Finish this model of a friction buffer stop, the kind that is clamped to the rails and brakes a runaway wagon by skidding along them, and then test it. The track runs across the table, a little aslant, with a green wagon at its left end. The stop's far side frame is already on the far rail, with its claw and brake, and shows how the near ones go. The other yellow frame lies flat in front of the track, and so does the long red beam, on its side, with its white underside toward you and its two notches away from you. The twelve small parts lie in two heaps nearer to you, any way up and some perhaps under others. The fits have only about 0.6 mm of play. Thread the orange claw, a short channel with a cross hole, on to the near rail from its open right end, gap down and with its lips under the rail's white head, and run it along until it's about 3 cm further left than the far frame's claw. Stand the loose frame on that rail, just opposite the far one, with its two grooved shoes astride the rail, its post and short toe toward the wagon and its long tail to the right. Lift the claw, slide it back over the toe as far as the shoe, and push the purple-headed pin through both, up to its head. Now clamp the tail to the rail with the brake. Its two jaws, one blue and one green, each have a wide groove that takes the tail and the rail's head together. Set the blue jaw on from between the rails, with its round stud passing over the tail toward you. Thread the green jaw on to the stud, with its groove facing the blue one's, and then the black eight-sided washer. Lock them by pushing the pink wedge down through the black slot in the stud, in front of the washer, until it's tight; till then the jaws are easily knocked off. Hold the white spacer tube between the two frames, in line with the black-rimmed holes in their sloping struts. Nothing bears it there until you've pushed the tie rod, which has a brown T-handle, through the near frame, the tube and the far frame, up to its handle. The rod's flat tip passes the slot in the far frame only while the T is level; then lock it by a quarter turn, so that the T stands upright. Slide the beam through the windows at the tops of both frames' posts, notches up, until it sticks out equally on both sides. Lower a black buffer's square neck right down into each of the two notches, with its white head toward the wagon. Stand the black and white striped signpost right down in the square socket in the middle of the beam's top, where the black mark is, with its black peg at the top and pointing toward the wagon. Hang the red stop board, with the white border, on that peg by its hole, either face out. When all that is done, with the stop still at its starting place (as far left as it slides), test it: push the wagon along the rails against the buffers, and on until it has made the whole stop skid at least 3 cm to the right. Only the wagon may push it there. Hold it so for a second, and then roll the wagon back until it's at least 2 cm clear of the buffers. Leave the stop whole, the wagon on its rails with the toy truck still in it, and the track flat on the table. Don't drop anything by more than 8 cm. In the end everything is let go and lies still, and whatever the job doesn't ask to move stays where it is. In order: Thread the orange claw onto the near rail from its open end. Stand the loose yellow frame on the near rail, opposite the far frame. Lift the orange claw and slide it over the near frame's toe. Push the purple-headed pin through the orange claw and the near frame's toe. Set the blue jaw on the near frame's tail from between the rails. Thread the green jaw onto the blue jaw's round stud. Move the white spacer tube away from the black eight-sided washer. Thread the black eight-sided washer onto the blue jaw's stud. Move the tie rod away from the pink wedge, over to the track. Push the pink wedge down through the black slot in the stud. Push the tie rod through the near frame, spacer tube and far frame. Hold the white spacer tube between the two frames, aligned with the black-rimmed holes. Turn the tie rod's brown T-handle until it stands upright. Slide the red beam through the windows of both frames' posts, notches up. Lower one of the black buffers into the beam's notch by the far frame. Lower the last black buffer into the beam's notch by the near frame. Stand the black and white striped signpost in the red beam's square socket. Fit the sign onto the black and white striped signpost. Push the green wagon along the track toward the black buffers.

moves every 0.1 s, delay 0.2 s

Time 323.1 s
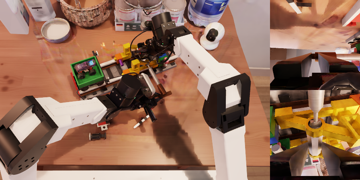C564 R511679380459584536412474460023 L527680333578552535460500591012

L497500505
L497501505
L497501505
L498501502
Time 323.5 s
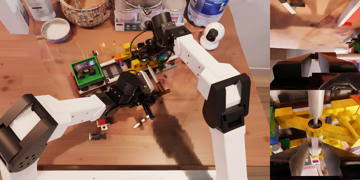C564 R511679380459584536412474460023 L526680335578552534460500592012

L499500500
hold
hold
L497500505
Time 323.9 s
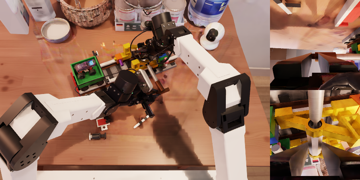C564 R511679380459584536412474460023 L525680336578552534460500592012

L495500510500500500490
L494500513
L494501513
L493500514
L493500513501500501490
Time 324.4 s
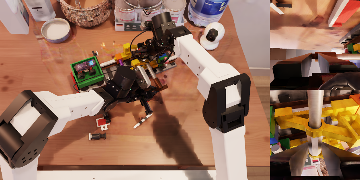C564 R511679380459584536412474460023 L524680340578552534460500592012

L493500513
L493500514
L494500514
L494499512
